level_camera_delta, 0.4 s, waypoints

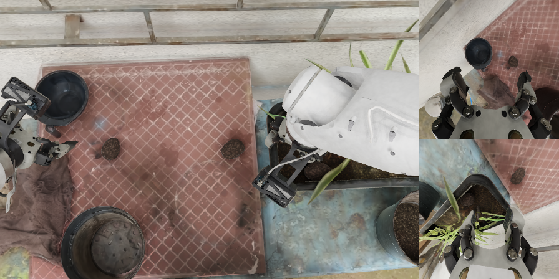R 156 751 186, -1 100 0, -80 -1 59, 65. L -312 738 226, 22 74 64, 84 19 -51, 110. Camera 935, 0 97 26, 100 0 0

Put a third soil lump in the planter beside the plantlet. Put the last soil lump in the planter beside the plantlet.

R449513518500544500505 L533528498487533522491
